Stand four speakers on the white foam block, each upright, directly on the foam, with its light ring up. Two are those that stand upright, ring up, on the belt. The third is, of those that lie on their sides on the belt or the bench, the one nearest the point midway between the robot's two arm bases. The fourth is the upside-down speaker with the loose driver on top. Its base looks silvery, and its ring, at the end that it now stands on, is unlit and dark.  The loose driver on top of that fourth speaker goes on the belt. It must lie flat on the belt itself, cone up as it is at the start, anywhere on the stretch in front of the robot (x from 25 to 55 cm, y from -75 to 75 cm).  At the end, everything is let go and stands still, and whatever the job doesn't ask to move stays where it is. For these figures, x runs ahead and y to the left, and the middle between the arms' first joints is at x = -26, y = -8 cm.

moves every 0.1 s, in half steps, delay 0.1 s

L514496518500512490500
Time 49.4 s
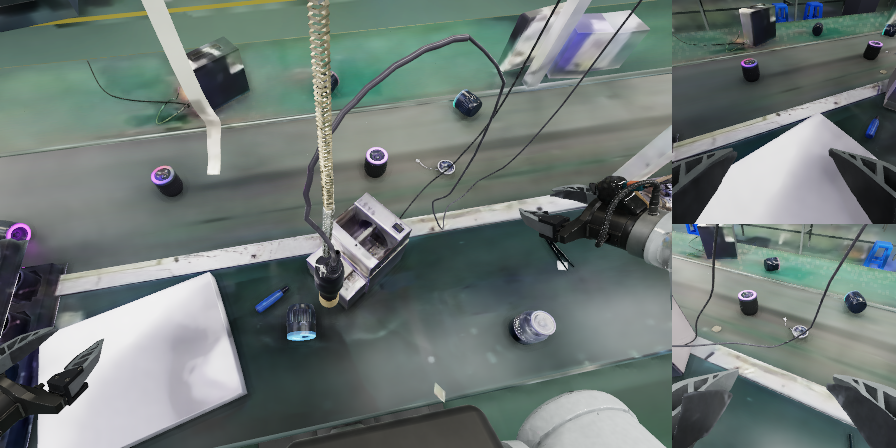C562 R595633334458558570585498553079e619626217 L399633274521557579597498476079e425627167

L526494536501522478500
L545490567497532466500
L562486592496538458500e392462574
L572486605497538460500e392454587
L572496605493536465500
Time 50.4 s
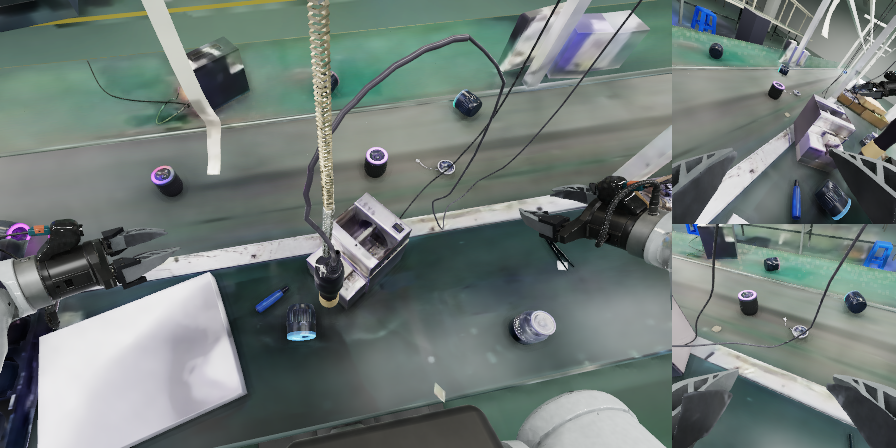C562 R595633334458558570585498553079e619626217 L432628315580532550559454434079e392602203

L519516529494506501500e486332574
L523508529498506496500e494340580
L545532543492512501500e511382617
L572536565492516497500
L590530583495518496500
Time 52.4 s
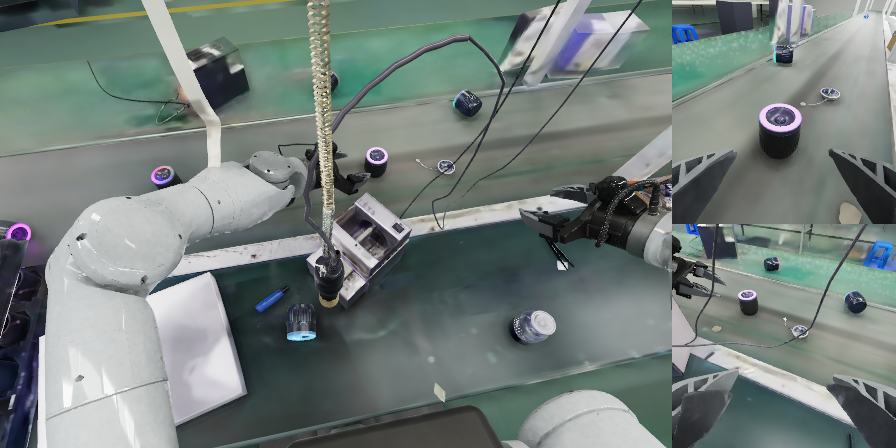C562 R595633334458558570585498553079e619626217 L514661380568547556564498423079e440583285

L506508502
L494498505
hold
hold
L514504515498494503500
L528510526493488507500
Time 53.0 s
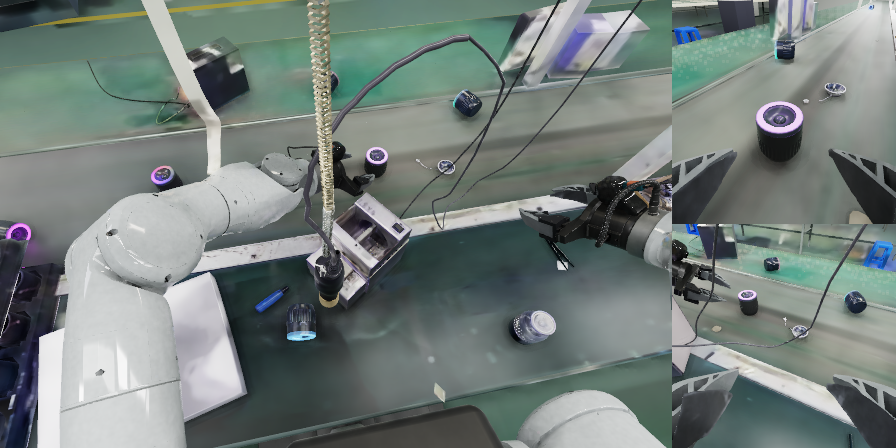C562 R595633334458558570585498553079e619626217 L516663382565550557566500425079e448584286

L548518532487484511500
L552522540488478513500
L544520535491484509500
L530520524494492505500e559526501
L511514515e540516499
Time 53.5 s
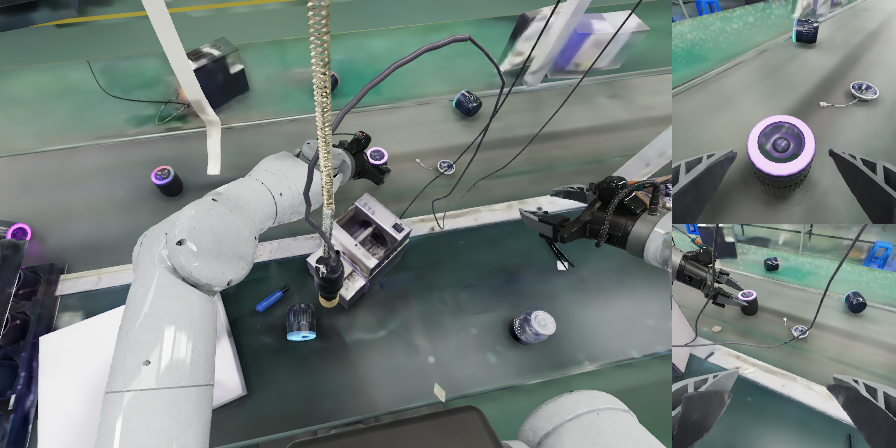C562 R595633334458558570585498553079e619626217 L526668390553559560575499434079e460589288

L505510506
L501510506
L506510502
L504508501
L504508501
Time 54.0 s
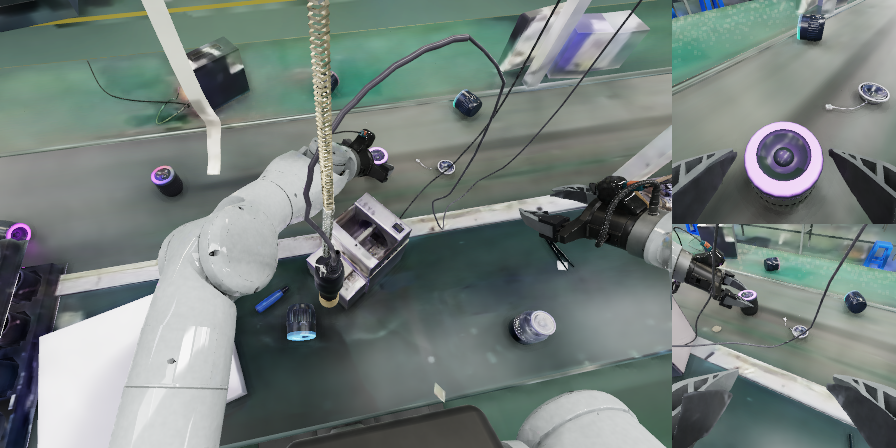C562 R595633334458558570585498553079e619626217 L527669391553560561576500434079e465591288

L503506500500500500460
L500504500502500501460
L498504499500500500460
L498502499500500500460
L498502499500500500460
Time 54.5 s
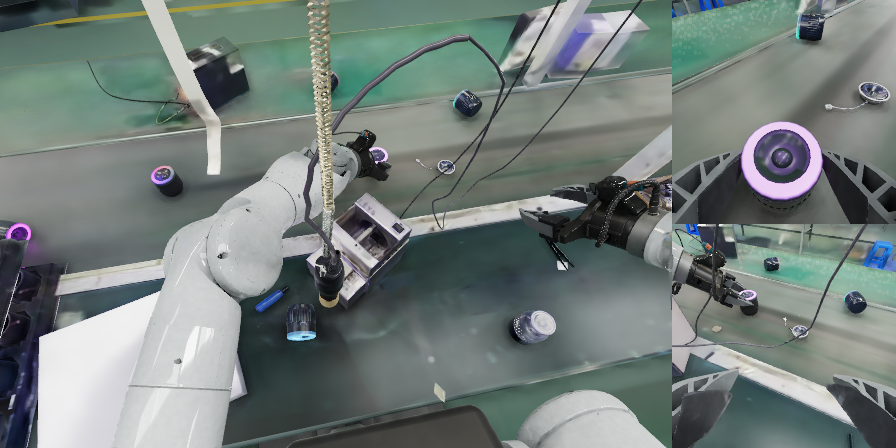C562 R595633334458558570585498553079e619626217 L527669391553559561575500434057e466591288

L498502499500500500460
hold
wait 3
L496484499501500498490
L492466497504502495490
L459454482517502480490
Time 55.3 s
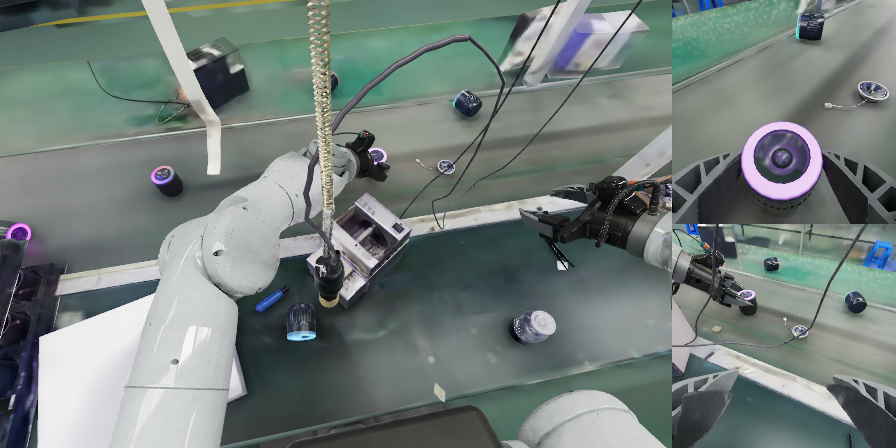C562 R595633334458558570585498553079e619626217 L525666390555555562575500434057e458588287

L427454467526502467490
L397476440521502468490
L394482428520506470490
L390484423516506475490
L392486421512506479490
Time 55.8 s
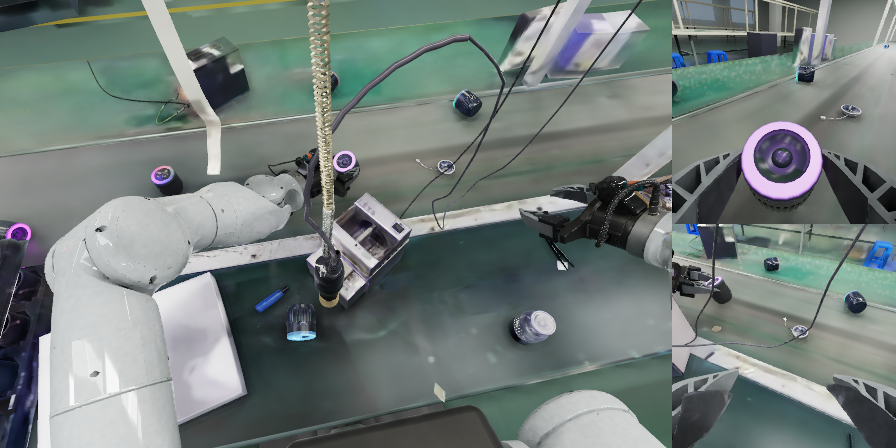C562 R595633334458558570585498553079e619626217 L498659375569526568571493430057e433582281

L398482419509506484490
L397484418505506489490
L401482415503510492490
L400482413502510497490
L403480412502510501490
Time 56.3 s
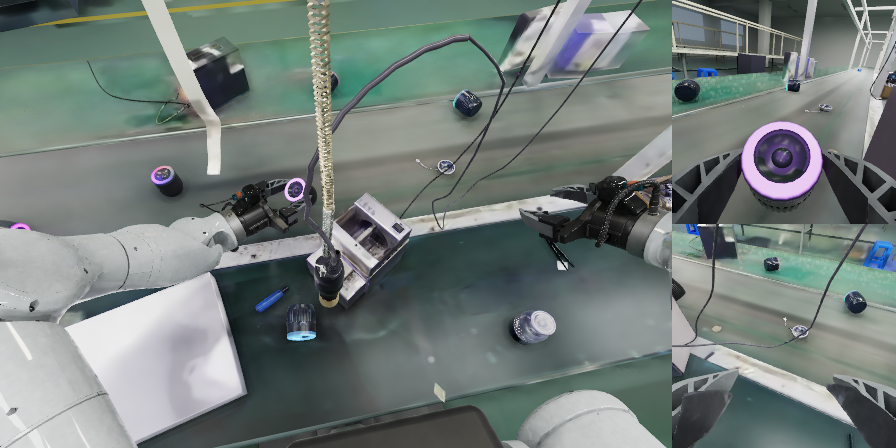C562 R595633334458558570585498553079e619626217 L475656354576518563565490425057e413578268

L405480409499510504490e423478409
L407478407499512509490e426478397
L408476409497512510490
L412478407495512516490
L413480402493514520490
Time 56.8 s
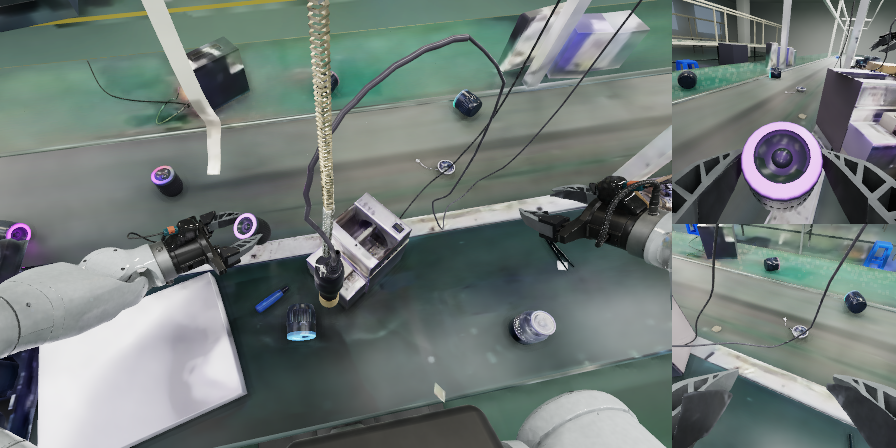C562 R595633334458558570585498553079e619626217 L449653325581531550555493417057e398570243

L415480399492516524490e471470390
L415482399494516528490e482468393
L424486408495518531490
L430496409491520536490
L454516441493516527490
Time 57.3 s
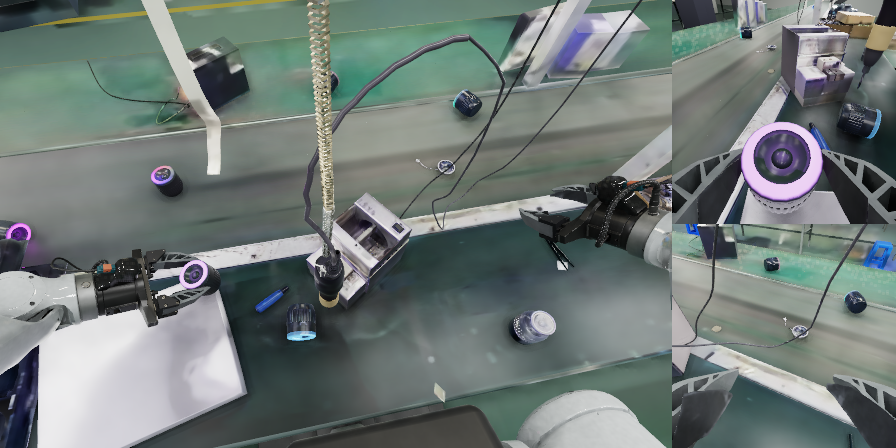C562 R595633334458558570585498553079e619626217 L432653300577554534541498409057e395562226

L476530472498510516490e499502494
L491530491500504507490e492516497
L499518502
L499508504
L499500504
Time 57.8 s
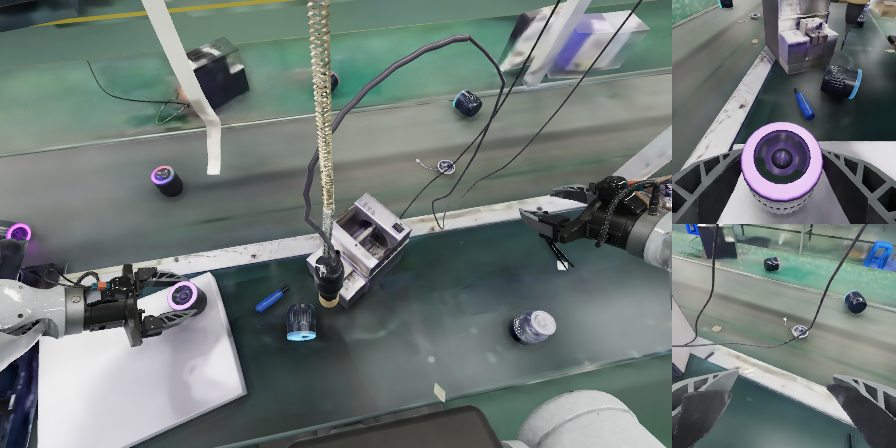C562 R595633334458558570585498553079e619626217 L429659296574560530538499407057e395561225

L499498504
L499498504
L499498504
L499498504
hold
hold
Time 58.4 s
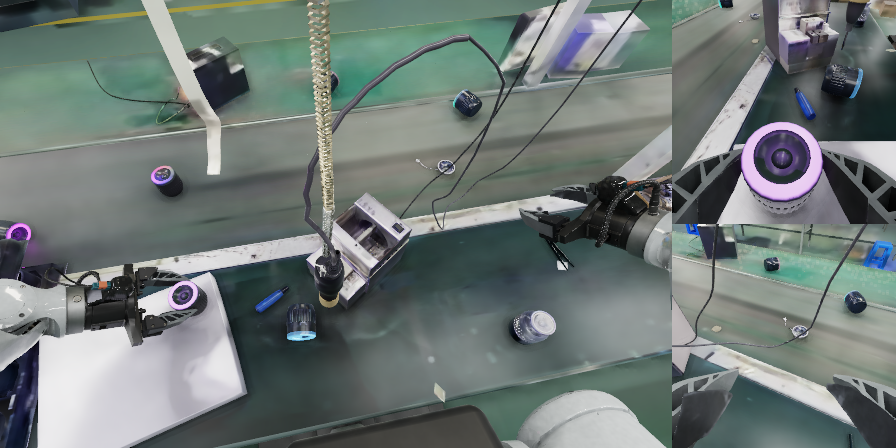C562 R595633334458558570585498553079e619626217 L429659297574560530538500407057e395561225

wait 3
L500498500500500500522
L500498500500500500522
L500500500500500500518
hold
hold
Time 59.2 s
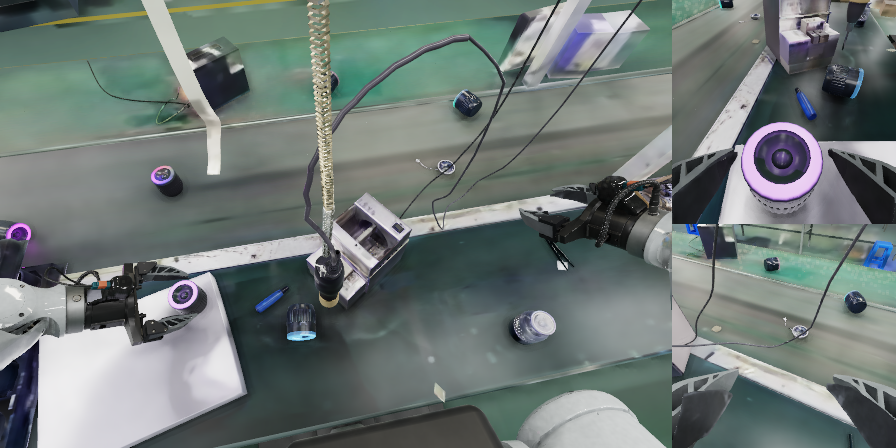C562 R595633334458558570585498553079e619626217 L429658297574560530538500407078e395560224

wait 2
L483486493
L465472484
L447462501497488500500
L440460518493476503500
L441470561490462503500
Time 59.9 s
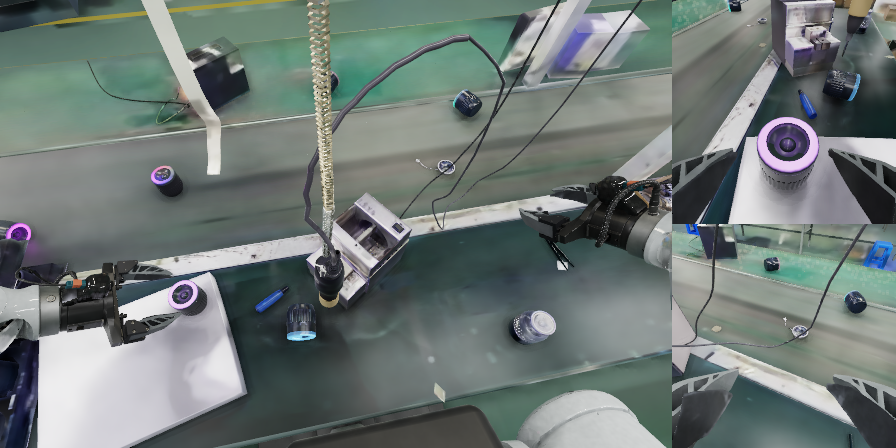C562 R595633334458558570585498553079e619626217 L420651297572560535545497411078e396559223

L445478599489454502500
L454488618492454501500e493518520
L455496623492454501500e490526527
L457502624496452499500
L455508623499452502500
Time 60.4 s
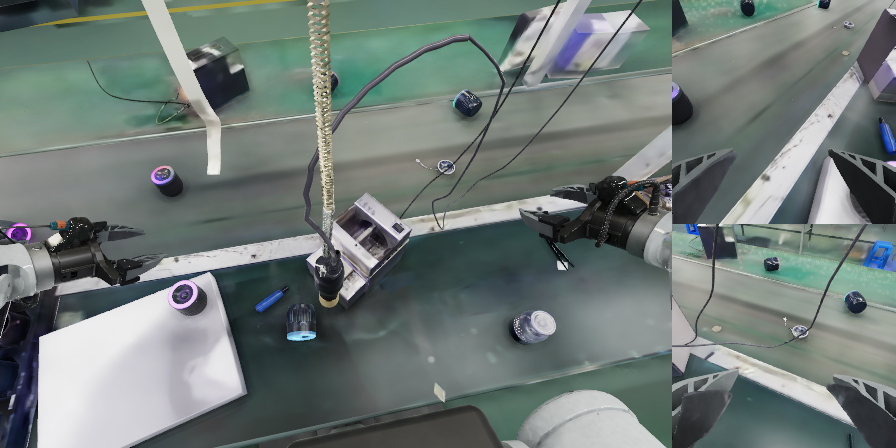C562 R595633334458558570585498553079e619626217 L406649327550564558580492440078e396560229

L454520618502452504500
L451528618504452505500e503534557
L457540610504452508500e506540564
L464544607507454507500
L485544575504468505500
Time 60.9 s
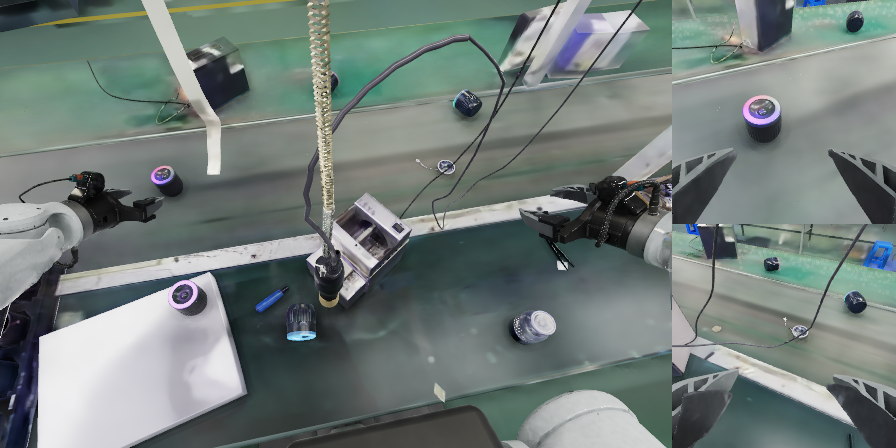C562 R595633334458558570585498553079e619626217 L392655358514563577598498483078e398567242

L495542551499480504500
L501526526499490502500
L504510508
hold
hold
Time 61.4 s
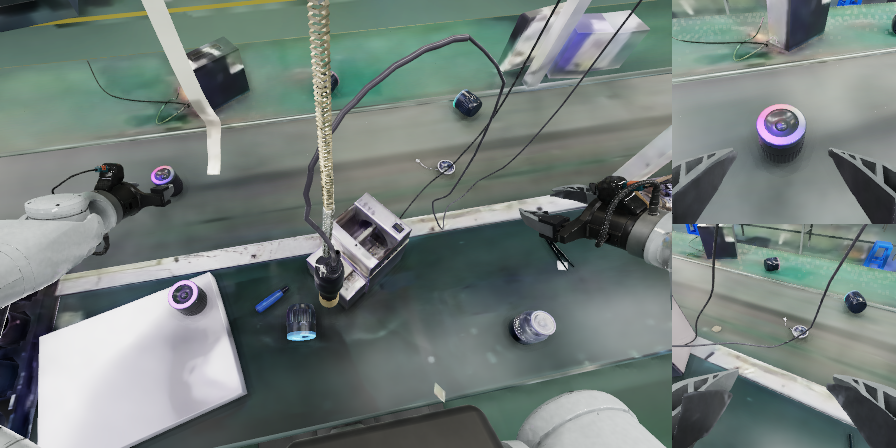C562 R595633334458558570585498553079e619626217 L392660364506563578600500492078e402572253

hold
L501514516
L502526531
L505540544
L505546551
L503544547
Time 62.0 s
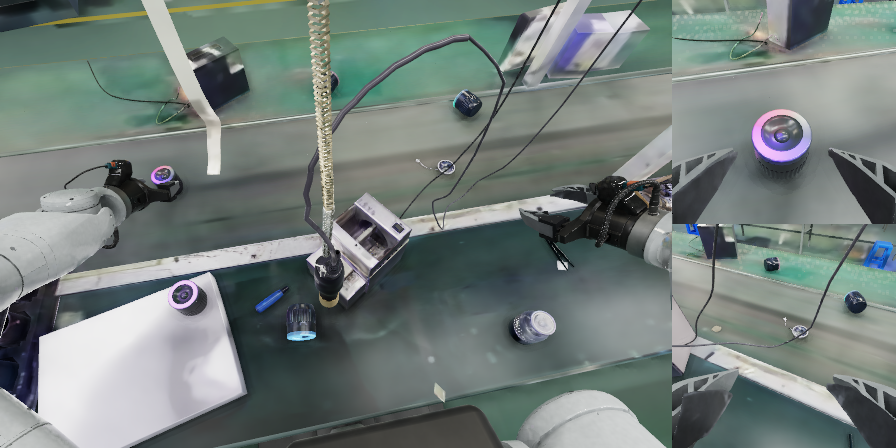C562 R595633334458558570585498553079e619626217 L393667372506562578600500492078e405577259

L502538541
L502530528
L503522520
L500512510500500500460
L502504504500502500460
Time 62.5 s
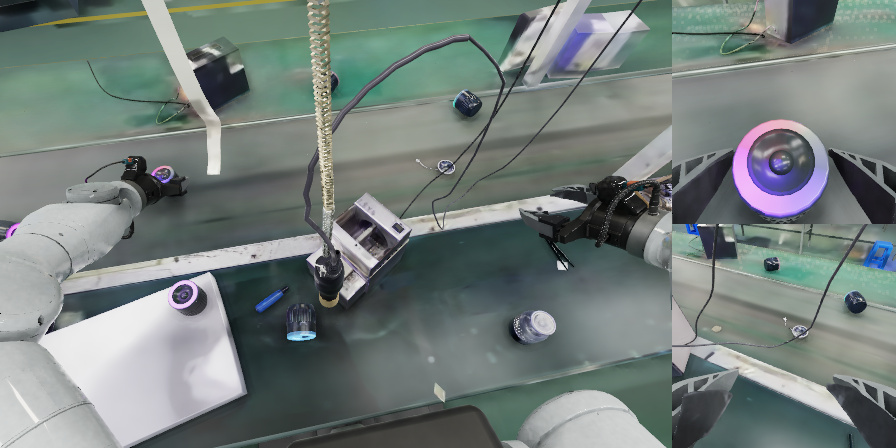C562 R595633334458558570585498553079e619626217 L393673379506562578600500492061e410586267

L500502500500502500460
L502500501500500500460
L502500501500500500460
L502500501500500500460
hold
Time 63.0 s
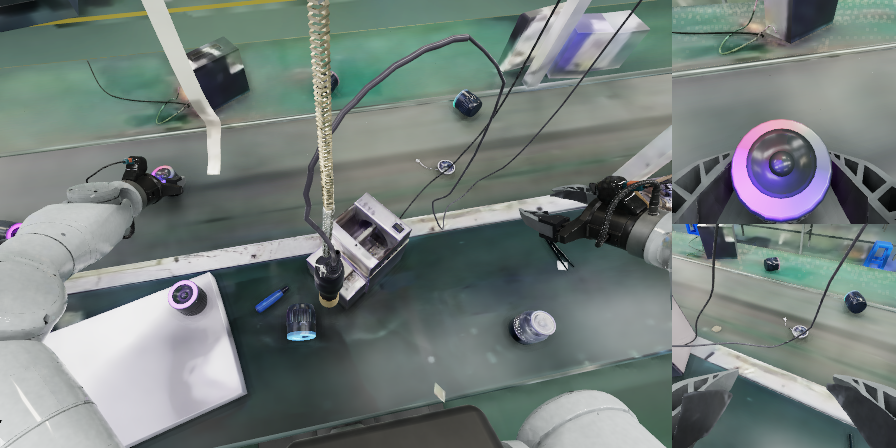C562 R595633334458558570585498553079e619626217 L393673380506562578600500492058e409584266

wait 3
L500482497499502502490
L499462494498504503490
L502448457498514513490
L506446420495524524490
L511456389494524523490
L517460379498522520490
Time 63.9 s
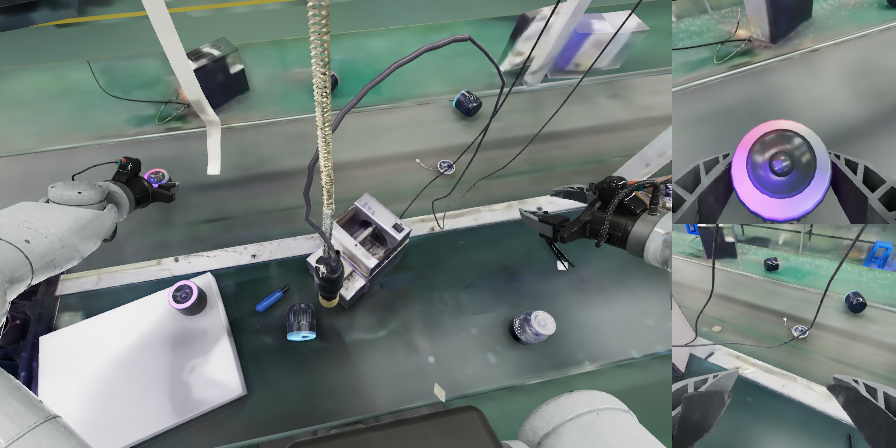C562 R595633334458558570585498553079e619626217 L395662362509567574595516474058e403570252

L518470370498520513490
L521472369497516508490
L519476375500510503490e463480367
L521478382501508498490e469496366
L523482386501506491490
